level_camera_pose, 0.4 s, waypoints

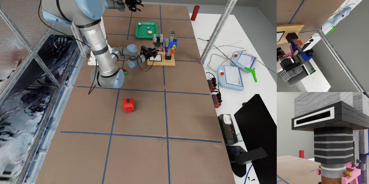R 183 882 1100, 76 0 65, 64 -1 -76, 37. L 36 662 1438, 79 13 -60, 55 -58 60, 48. Camera 1005, 1 82 57, 100 -1 0
R546721525576500565564499424037 L509666610579513440555442560048

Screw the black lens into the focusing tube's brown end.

R546721525577499564564499423000
